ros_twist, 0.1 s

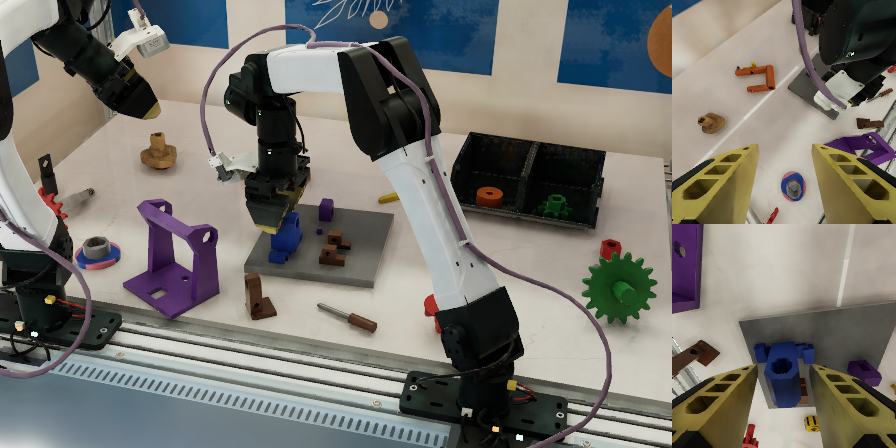R 256 48 71, -1 1 -100, 100 -6 -1, 51. L 268 252 231, 45 -50 -74, -74 -67 0, 50. Camera -816 -344 756, 82 23 -52, 27 -96 0

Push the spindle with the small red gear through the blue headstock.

right_twist: {linear: {x: 0.006, y: -0.051, z: 0.177}, angular: {x: 0.08, y: -0.02, z: -0.15}}
right_gripper: {position: 0.043}
left_twist: {linear: {x: 0.000, y: 0.000, z: 0.000}, angular: {x: 0.00, y: 0.00, z: 0.00}}
left_gripper: {position: 0.050}
